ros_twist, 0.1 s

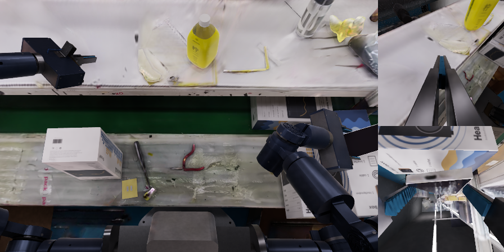R 308 -488 498, 9 -81 -58, 100 9 3, 80. L 544 282 582, 53 -53 -66, -70 -72 1, 0. Camera 74 -10 1261, 36 0 -93, 0 -100 0

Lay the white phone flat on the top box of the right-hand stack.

right_twist: {linear: {x: -0.009, y: -0.053, z: -0.024}, angular: {x: 0.00, y: 0.01, z: -0.20}}
right_gripper: {position: 0.039}
left_twist: {linear: {x: 0.000, y: 0.000, z: 0.000}, angular: {x: 0.00, y: 0.00, z: 0.00}}
left_gripper: {position: 0.000}
